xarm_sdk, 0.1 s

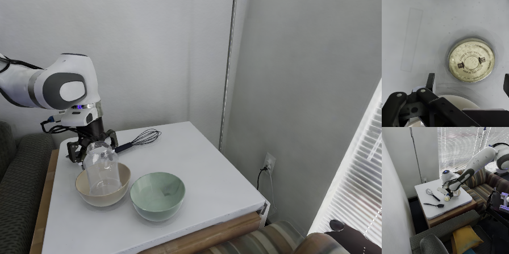R 653 197 49, -3 -8 -100, 98 -22 -1, 82. Camera 324 -347 498, 76 46 -46, 54 -84 5
arm.set_servo_cartesian([653.4, 196.5, 49.1, -179.6, 5.1, 77.2])
arm.set_gripper_position(793)

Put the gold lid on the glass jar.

arm.set_servo_cartesian([661.1, 199.2, 37.9, -179.6, 5.1, 75.0])
arm.set_gripper_position(800)
